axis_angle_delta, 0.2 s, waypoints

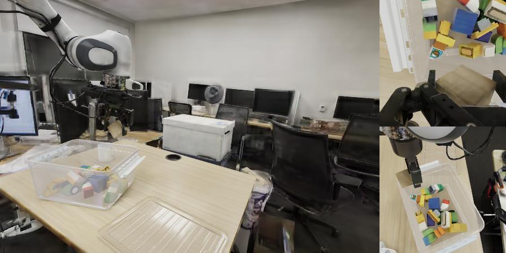R 510 38 227, 3 11 -99, -41 91 9, 72. Camera 123 -577 433, 80 56 -24, 59 -81 7

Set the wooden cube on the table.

position: 9.0 -3.3 -1.1; rotation: 0.77 0.01 0.63 8.7; gripper: 3.3
